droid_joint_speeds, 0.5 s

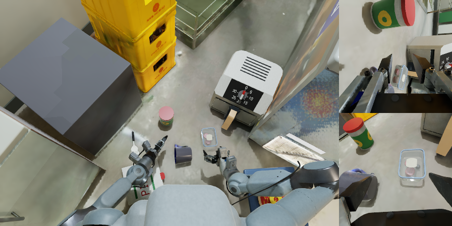R joints -7 35 -99 104 82 31 34, 382 -189 153, 70 28 -66, 26 -96 -14, 101. L joints 68 -55 13 -89 -109 -7 1, 438 73 143, 77 -45 -45, 32 -34 88, 35. Camera 74 31 1449, 37 2 -93, 2 -100 -1

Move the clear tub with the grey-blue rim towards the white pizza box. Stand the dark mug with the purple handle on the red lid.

[-0.39, 0.27, 0.25, -0.38, -0.07, 0.14, 0.22, 0.00, 0.14, -0.04, -0.04, 0.19, -0.14, 0.36, 0.41, 0.66]
